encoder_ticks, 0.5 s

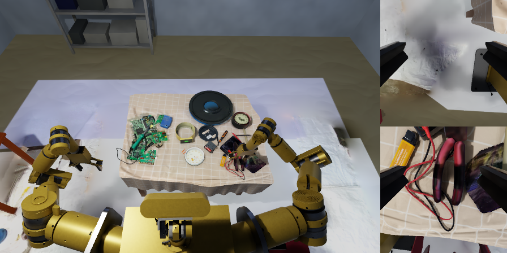R joints -47 46 62 -111 54 115 43, 442 -348 74, 21 3 -98, 15 -99 0, 85. L joints 34 50 -62 -114 -77 135 -70, 348 482 137, 0 0 -100, 0 -100 0, 91. Camera -143 -17 1248, 57 -3 -82, -2 -100 2
1512,2568,2758,782,2668,3354,2541,85,2430,2613,1344,748,1167,3585,1255,91

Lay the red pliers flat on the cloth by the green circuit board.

1506,2552,2742,770,2668,3331,2562,86,2430,2613,1344,748,1167,3585,1255,91
